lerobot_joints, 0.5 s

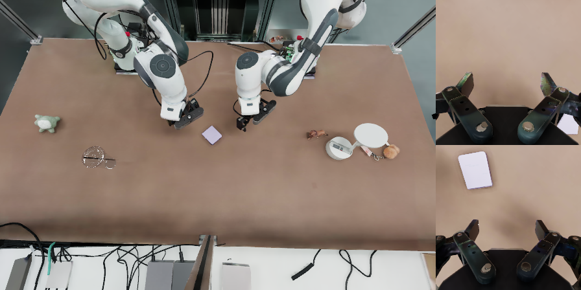R joints 26 18 15 -109 -5 127 9, 467 -125 183, -3 1 -100, 58 -82 -2, 85. L joints -27 17 -14 -120 26 135 -106, 466 178 137, 19 19 -96, 70 -71 0, 85. Camera 838 24 933, -32 0 -95, -2 100 1
{"right_j1.pos": 26.3, "right_j2.pos": 18.2, "right_j3.pos": 14.5, "right_j4.pos": -108.9, "right_j5.pos": -5.0, "right_j6.pos": 126.8, "right_j7.pos": 8.9, "right_grip.pos": 100, "left_j1.pos": -27.2, "left_j2.pos": 16.7, "left_j3.pos": -14.3, "left_j4.pos": -120.4, "left_j5.pos": 26.1, "left_j6.pos": 135.0, "left_j7.pos": -106.1, "left_grip.pos": 100}

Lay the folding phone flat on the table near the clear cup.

{"right_j1.pos": 31.4, "right_j2.pos": 28.0, "right_j3.pos": 14.7, "right_j4.pos": -101.6, "right_j5.pos": -9.6, "right_j6.pos": 129.4, "right_j7.pos": 11.2, "right_grip.pos": 100, "left_j1.pos": -22.0, "left_j2.pos": 6.0, "left_j3.pos": -14.0, "left_j4.pos": -131.8, "left_j5.pos": 20.3, "left_j6.pos": 138.4, "left_j7.pos": -96.6, "left_grip.pos": 100}
